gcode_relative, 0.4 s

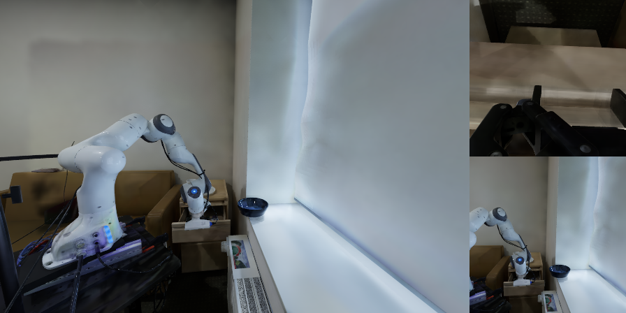R 469 -42 109, 33 33 -89, -71 71 -1, 75. Camera -118 -785 702, 78 61 -13, 62 -79 2

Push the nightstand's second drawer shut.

G91 G1 X37.4 Y37.2 Z0.5 A0.0 B0.0 C-0.1 S74.9
